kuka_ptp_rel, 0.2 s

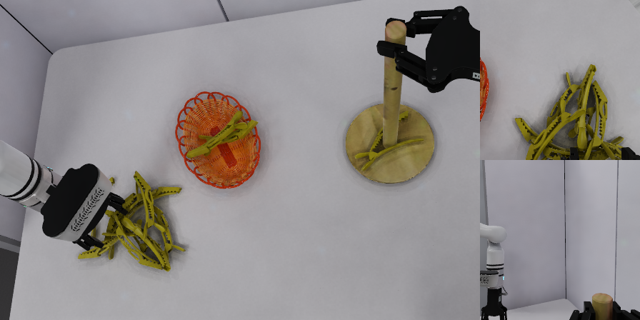R joints 35 112 -62 -52 -82 -79 88, 467 -46 322, 39 91 -9, 92 -40 0, 22. L joints -40 -82 113 30 104 77 -45, 335 392 59, -8 -12 -99, -82 57 0, 57. Camera 144 -12 863, 33 22 -92, 2 -97 -22

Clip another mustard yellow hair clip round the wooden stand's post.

R: GRIP(0.0)
L: PTP_REL {A1 -1.29, A2 -0.66, A3 0.02, A4 -3.10, A5 -0.06, A6 0.05, A7 1.38}
L: GRIP(16.0)
